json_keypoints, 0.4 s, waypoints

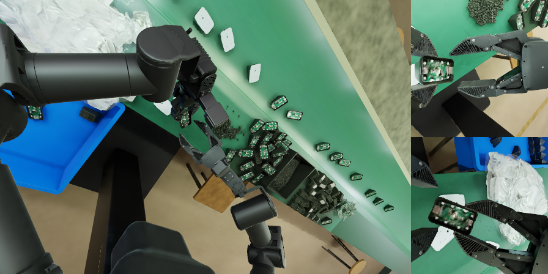R 280 28 92, 16 71 -68, 98 -22 0, 61. L 308 78 110, -47 -47 -74, -83 52 19, 41. Camera 350 312 714, -9 -50 -86, 60 -72 35
{"right": {"points": [260.2, -56.9, 174.3, 240.1, 37.4, 92.0, 319.4, 19.6, 92.4]}, "left": {"points": [364.8, 135.0, 199.1, 282.5, 94.2, 116.1, 333.4, 62.0, 104.1]}}

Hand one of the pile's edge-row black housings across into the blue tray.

{"right": {"points": [247.3, -72.7, 192.3, 237.6, 22.0, 108.4, 315.1, -6.7, 107.8]}, "left": {"points": [350.3, 163.8, 196.7, 285.6, 111.9, 109.4, 302.1, 101.4, 105.6]}}
